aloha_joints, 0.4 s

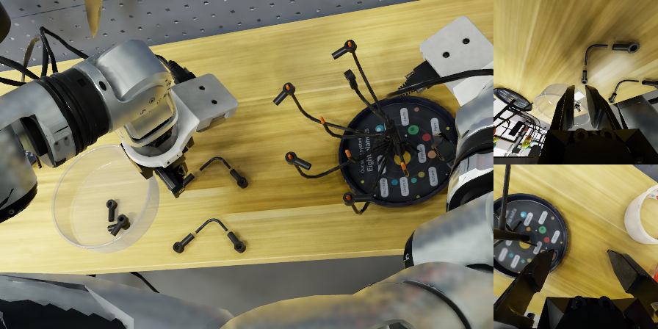R joints -44 -19 17 56 -3 24 29, 332 -162 16, 42 24 -87, 59 -80 7, 82. L joints -63 22 -67 44 -41 74 -7, 265 157 33, 1 27 -96, -67 -71 -21, 16. Camera -15 -215 697, 37 37 -85, 15 -93 -33
[-1.094, 0.387, -1.176, 0.775, -0.715, 1.284, -0.115, 0.20, -0.773, -0.323, 0.295, 0.974, -0.052, 0.414, 0.498, 1.00]

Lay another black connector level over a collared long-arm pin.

[-0.932, 0.714, -0.885, 0.266, -0.913, 1.440, 0.040, 0.20, -0.772, -0.322, 0.297, 0.970, -0.054, 0.434, 0.492, 1.00]
